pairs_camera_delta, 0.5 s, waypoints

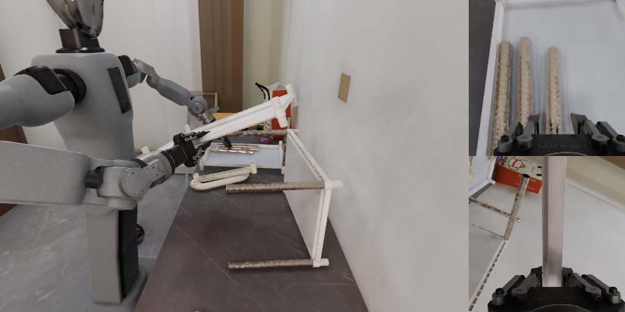R -72 -56 755, 53 -41 74, -38 -90 -23, 21. L -24 -55 1536, 61 76 22, -18 40 -90, 39. Camera 646, 0 -91 -41

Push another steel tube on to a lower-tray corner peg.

R: position x=+0 y=+0 z=+0 rotation rx=+0.1 ry=+0.0 rz=-0.1 grip=-21 | L: position x=+7 y=+18 z=+10 rotation rx=+0.1 ry=-0.1 rz=+0.1 grip=-1
